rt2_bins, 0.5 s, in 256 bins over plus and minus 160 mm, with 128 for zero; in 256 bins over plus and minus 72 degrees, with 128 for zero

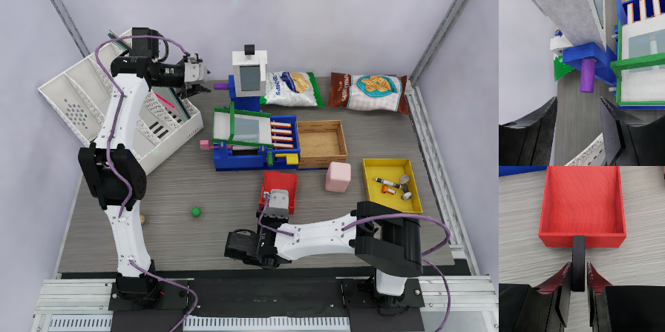R 194 -30 73, 86 -15 -48, -16 -99 1, 14. L 514 147 271, 28 -86 -42, -86 -3 -50, 44. Camera -140 21 964, 49 2 -87, -1 -100 -2

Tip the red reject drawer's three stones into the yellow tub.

0 144 125 113 127 130 129 255 128 128 128 128 128 128 120
